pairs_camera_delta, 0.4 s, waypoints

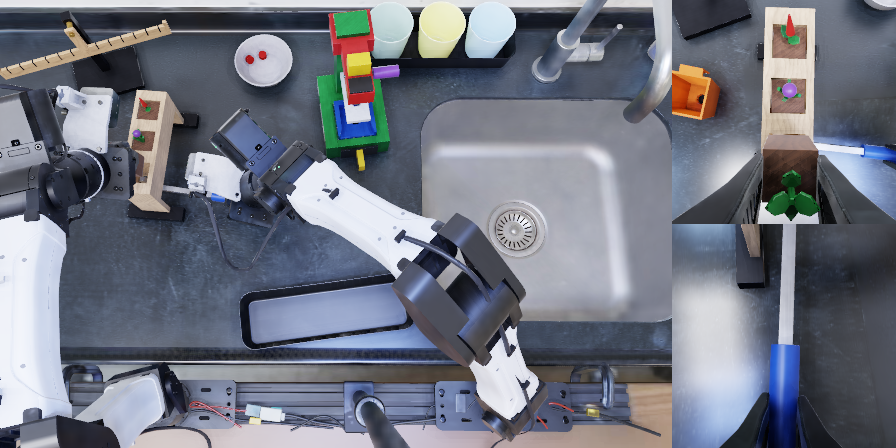R -156 -41 867, -47 11 88, 15 -97 21, 16. L -292 -88 755, 8 -28 96, 100 7 -6, 31. Camera 885, 0 -24 -97

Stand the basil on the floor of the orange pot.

R: position x=+0 y=+0 z=+0 rotation rx=+0.0 ry=+0.1 rz=+0.1 grip=-16 | L: position x=-1 y=-4 z=-8 rotation rx=+1.4 ry=-0.4 rz=+0.1 grip=-1
